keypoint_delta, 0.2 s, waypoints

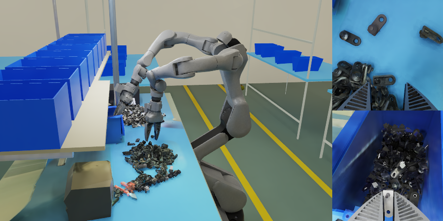R -325 703 1803, -48 82 -31, -44 8 90, 16. L -88 785 1661, -12 99 -5, 82 13 55, 57. Camera 841, 0 34 94, 100 0 0

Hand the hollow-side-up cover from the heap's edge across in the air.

R499503498494501514507499486 L495496500498501503494498495
